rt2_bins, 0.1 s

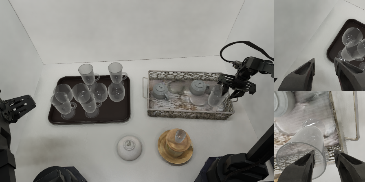R 343 -412 128, 1 8 -100, -39 -92 -8, 31. L 232 424 292, 61 36 -71, 51 -86 0, 30. Camera -105 34 832, 58 -4 -81, -7 -100 0

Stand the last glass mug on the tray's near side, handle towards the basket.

0 128 128 128 128 128 128 255 128 128 128 128 128 128 137
